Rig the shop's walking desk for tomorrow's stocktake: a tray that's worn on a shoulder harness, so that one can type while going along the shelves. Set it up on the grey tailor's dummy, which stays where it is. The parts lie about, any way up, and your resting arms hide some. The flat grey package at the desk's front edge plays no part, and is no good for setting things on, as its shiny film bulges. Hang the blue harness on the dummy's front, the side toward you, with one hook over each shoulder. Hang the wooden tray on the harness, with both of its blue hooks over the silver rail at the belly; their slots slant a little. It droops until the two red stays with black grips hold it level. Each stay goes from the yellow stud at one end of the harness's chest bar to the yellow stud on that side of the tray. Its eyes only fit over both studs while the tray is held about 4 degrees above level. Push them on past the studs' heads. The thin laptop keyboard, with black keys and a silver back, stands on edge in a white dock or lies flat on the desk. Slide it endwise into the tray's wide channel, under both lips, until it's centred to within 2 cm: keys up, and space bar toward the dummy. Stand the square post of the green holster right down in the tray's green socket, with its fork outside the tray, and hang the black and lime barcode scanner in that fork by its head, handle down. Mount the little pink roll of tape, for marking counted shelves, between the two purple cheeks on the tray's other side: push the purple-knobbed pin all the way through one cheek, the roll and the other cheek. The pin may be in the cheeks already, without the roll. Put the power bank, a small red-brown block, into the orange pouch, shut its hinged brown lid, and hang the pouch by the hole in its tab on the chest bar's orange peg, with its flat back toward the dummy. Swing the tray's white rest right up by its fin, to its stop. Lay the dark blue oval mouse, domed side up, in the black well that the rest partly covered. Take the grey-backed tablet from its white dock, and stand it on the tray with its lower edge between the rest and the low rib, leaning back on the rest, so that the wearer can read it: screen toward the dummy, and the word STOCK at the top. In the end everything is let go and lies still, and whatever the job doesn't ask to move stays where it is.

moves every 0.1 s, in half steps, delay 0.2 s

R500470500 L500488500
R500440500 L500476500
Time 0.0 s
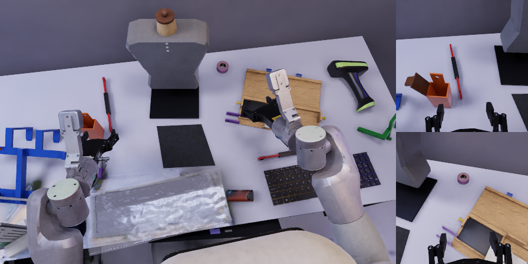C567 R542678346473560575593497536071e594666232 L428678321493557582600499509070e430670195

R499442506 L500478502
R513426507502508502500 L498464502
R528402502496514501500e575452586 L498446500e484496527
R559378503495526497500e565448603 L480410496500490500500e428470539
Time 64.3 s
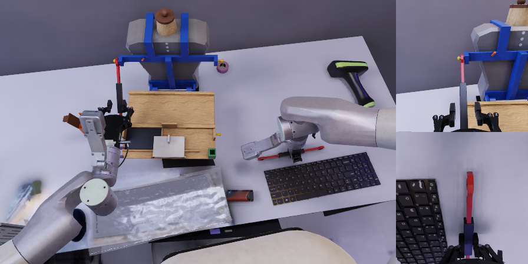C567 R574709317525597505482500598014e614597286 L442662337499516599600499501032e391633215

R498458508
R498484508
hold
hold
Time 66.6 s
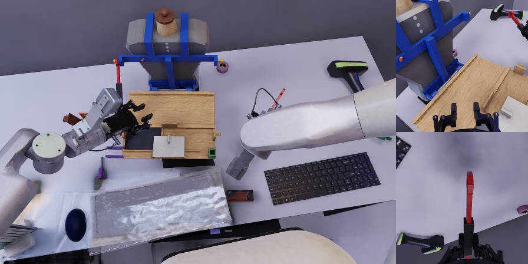C567 R545676332522583551415491551014e594574294 L463665332567546559561513422028e388621221

R449458519515464489490e476478499 L516504501489532512500
R449460517515466489490 L514506503489534514500
R449462517515466489490 L516506503489532514500
R469476512508478492490 L511502506494518507500
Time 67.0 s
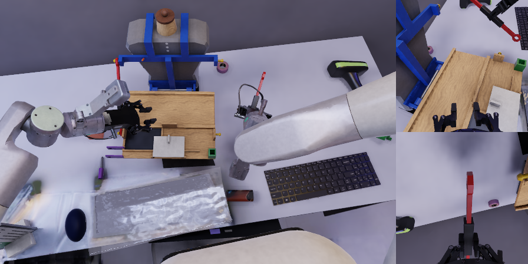C567 R535668337513575564404494526014e588569294 L466667330574557535537509408028e392621231

R473482510508482493490 L511504506496516507500
R470482514510478494490 L508512500494520509500
R471484512508480492490e496500501 L514508503494520507500
R482490508505488495490e501508504 L507508504497514505500
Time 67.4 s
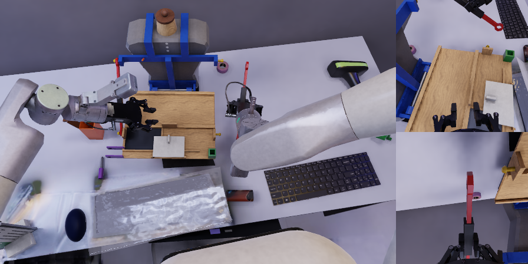C567 R528663340505570571400499509014e584565293 L468669330574564520521506402028e396620241

R489498504 L510510502497512505500
L508516500496512507500
L510516502497510505500e516482528
L510514502497510505500e517478526
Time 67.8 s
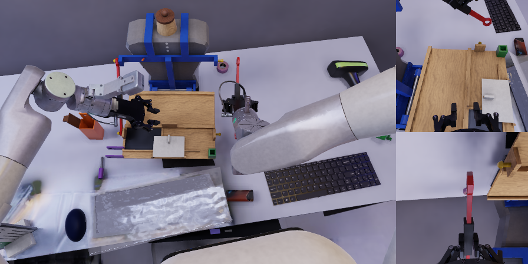C567 R525661341502567574400501501014e584565293 L469671330573568510510504401028e400619247

L506516501496510507500
Re509512504 L508514500497510505500
Re509512504 L506512501497508503500
L504506501
